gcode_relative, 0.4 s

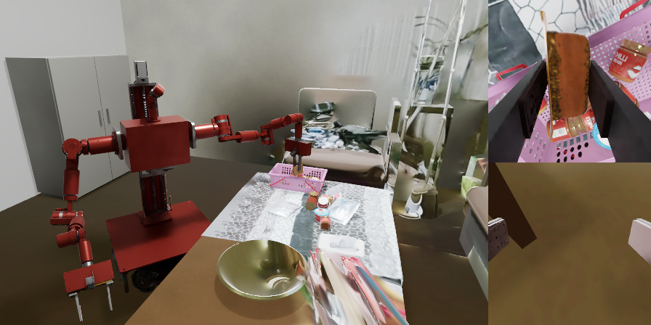R 611 -405 -67, 74 0 -67, -1 -100 0, 94. L 253 771 159, 3 0 -100, -97 -23 -3, 29. Base. Head 74 42. Camera 1667 -374 847, -82 46 -34, 48 87 0

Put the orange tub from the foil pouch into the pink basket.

T2 G91 G1 X-124.1 Y22.6 Z-6.6 A-0.1 B0.7 C-2.9 S0.0
M100 (base) 0.0 0.0 0.1
